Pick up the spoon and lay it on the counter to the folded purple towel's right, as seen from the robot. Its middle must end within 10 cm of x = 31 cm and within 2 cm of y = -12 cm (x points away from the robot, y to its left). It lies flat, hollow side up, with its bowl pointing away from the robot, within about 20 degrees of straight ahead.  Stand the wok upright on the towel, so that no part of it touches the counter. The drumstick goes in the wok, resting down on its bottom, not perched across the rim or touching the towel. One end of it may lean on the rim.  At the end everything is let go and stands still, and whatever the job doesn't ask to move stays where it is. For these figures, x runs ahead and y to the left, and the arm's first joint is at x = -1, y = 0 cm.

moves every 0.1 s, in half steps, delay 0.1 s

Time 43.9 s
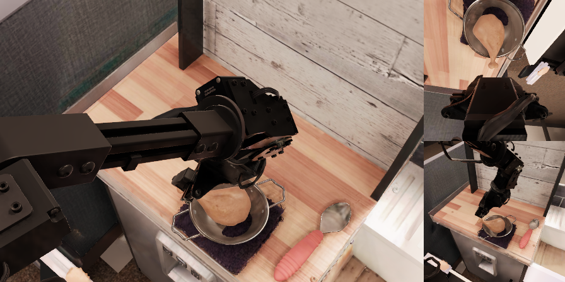C559 R495632319454587519538500592031

R504494499
R504494499
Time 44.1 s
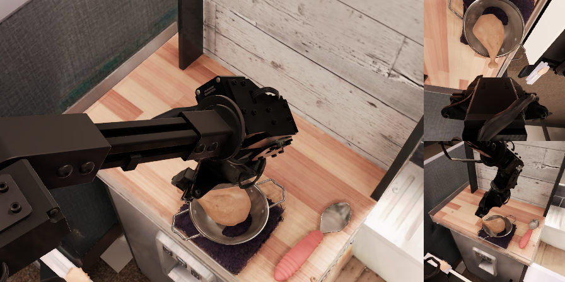C559 R495632319454587519538500592031

R502494500
R504494499
R504494499
R504494499
R504494499
R504494499
R502494502
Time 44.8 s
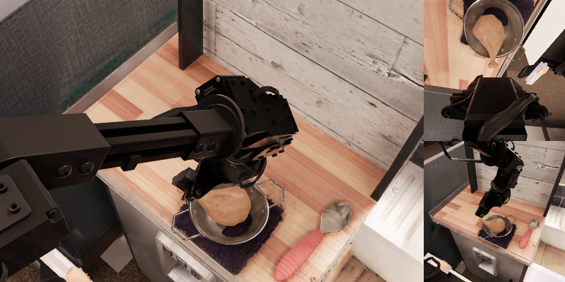C559 R495632319454587518538500592031

R502496500
R502496500
R502496500
R502496500
R502496500
R502496502
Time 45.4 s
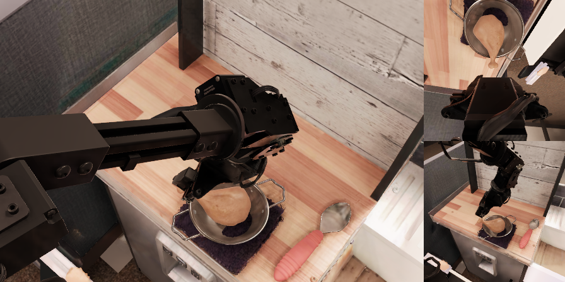C559 R495632319455587518538500593031

hold
hold
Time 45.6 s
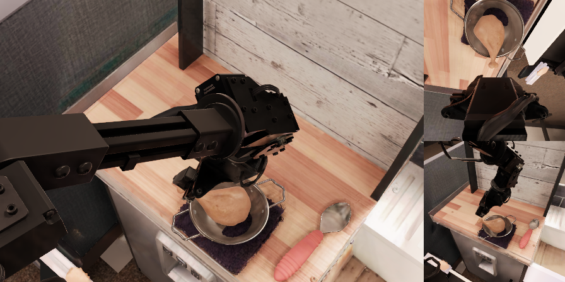C559 R496632319455587518538500593031

hold
hold
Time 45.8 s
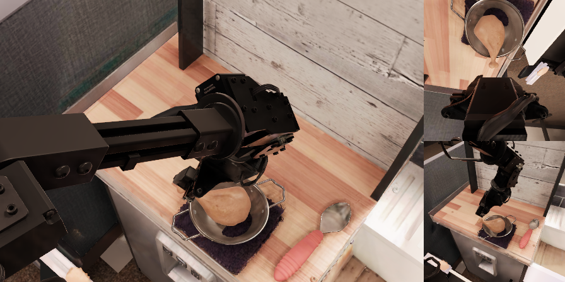C559 R496632319455587518538500593031

hold
hold
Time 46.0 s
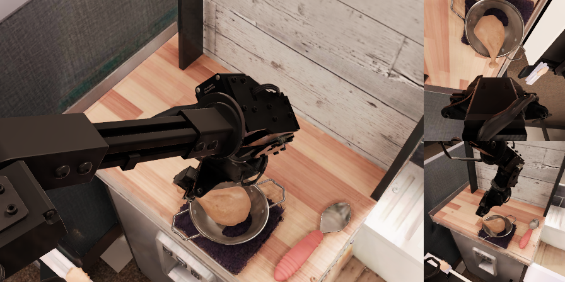C559 R496632319455587518538500593031

hold
hold
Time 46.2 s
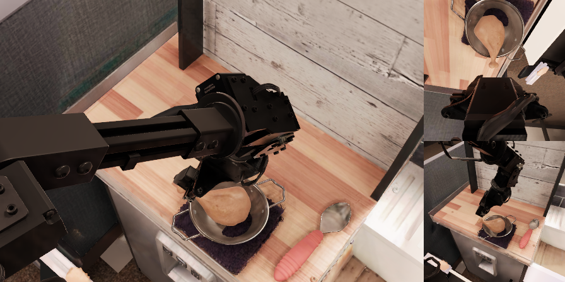C559 R496632319455587518538500593031

done
